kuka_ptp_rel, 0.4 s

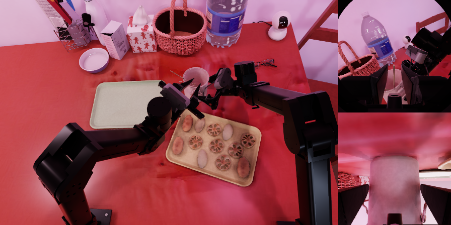R joints 14 136 90 4 -46 -33, 509 -36 52, 30 83 -46, -94 34 1, 84. L joints -38 109 53 55 -4 20, 431 -5 192, 84 -55 -3, -53 -78 -34, 25. Camera 2 -4 778, 48 11 -87, 7 -99 -9

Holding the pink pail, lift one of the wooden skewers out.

R: PTP_REL {A1 -0.05, A2 0.00, A3 0.01, A4 -0.08, A5 -0.14, A6 0.00}
R: GRIP(80.3)
L: PTP_REL {A1 0.00, A2 0.19, A3 -0.04, A4 0.39, A5 -0.18, A6 0.08}
L: GRIP(0.0)
